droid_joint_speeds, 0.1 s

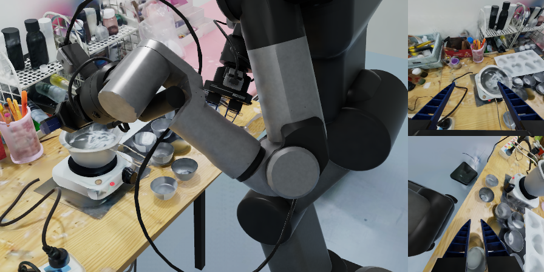R joints -48 -55 88 -124 -36 30 -112, 180 18 66, 0 67 -74, 90 32 29, 23. L joints 17 15 36 -143 -125 -78 -64, 334 321 228, 78 -20 -60, -25 -97 -1, 102. Camera -274 895 746, 39 -72 -58, -88 -48 0

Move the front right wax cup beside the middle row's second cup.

[0.01, -0.21, 0.08, -0.03, -0.04, -0.18, -0.10, 0.76, 0.00, 0.00, 0.00, 0.00, 0.00, 0.00, 0.00, 0.00]
